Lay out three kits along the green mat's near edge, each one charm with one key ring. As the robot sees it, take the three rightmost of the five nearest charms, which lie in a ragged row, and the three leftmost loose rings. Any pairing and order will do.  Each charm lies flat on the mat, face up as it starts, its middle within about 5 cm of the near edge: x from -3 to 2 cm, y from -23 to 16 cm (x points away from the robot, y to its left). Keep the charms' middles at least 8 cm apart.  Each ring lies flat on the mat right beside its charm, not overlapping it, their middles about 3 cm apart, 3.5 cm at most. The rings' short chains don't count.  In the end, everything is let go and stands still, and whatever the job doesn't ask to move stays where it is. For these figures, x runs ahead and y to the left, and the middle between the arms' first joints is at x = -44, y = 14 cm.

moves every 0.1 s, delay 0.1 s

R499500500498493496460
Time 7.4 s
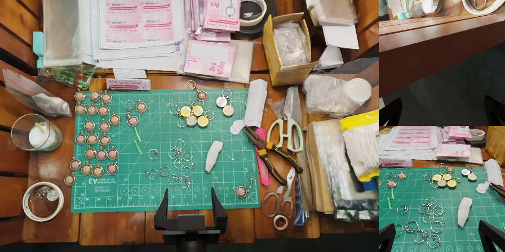C578 R501660247498541591600500503089e500642089 L383652225501561579500579439089e363633077

R497502500497486491460
R496502501496481488460
R496501502496482487460
R491502502496481488467
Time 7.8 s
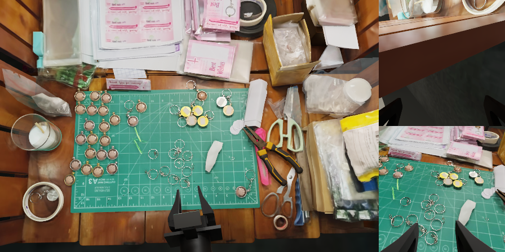C578 R500660247487546588597489519032e513642091 L383652225501561579500579439089e363633077

R489502502496481488482
R489503502496482488500
R490502503496482488506
R487502504496482488505
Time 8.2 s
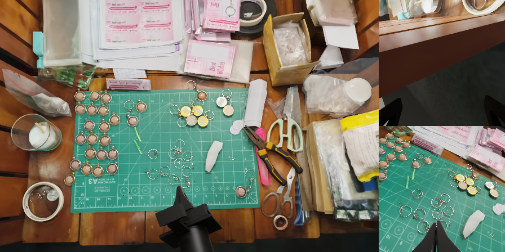C578 R495660247474553581587477543001e532640098 L383652225501561579500579439089e363633077

R487503504496482488505
R486503505496482488500
R487504505496482488500
R486504505496482488500
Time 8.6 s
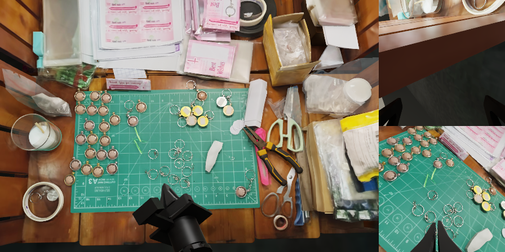C578 R487660248464561570569467564003e548636110 L383652225501561579500579439089e363633077

R486503506496482488500
R485503507497482488500
R486503509497483488500
R486503510497483488500
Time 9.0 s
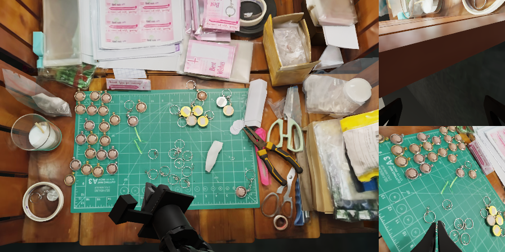C578 R479661249458570557546462580003e560632126 L383652225501561579500579439089e363633077

R485504509497483488500
R484504509497482487500
R483505510497481487500
R482505511497480487500e500494550
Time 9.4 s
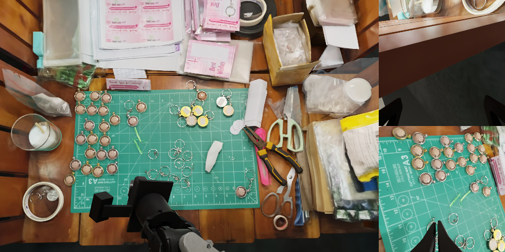C578 R472663250457578545522461589003e564629143 L383652225501561579500579439089e363633077

R480506511497478487500e495495551
R480506512497478486500e492494552
R480507511497478486500e490494552
R479508511497478487500e487494551
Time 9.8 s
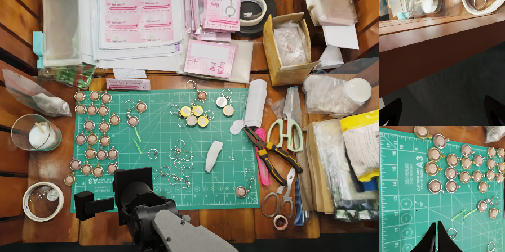C578 R465666252461587531490463592003e562627160 L383652225501561579500579439089e363633077

R478508511497478487500e484494549
R480509511497479487500e482495547
R481508511498479487500e480495544
R483508511498480488500
